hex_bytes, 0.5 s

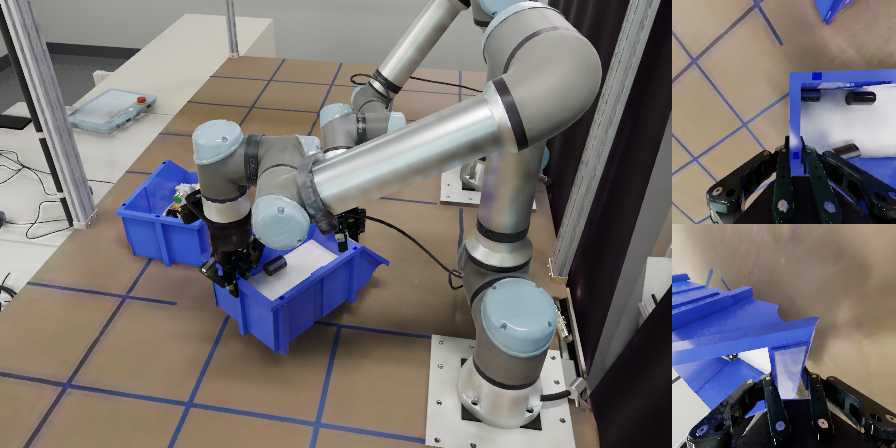R 30 814 1001, 10 69 -71, 58 54 61, 42. L -178 732 784, 0 100 0, 69 0 72, 17. Camera 901, 0 60 80, 100 0 0

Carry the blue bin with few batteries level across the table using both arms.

811811828800800800F9F7FC7F2835800800800FFD
